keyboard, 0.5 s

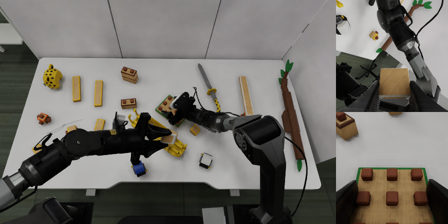R 24 821 422, -65 53 55, 64 -1 77, 77. L -2 555 190, 86 45 23, 23 -76 61, 31. Camera 856, 1 90 43, 100 -2 0

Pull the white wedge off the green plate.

R> f2 x41 L> x31
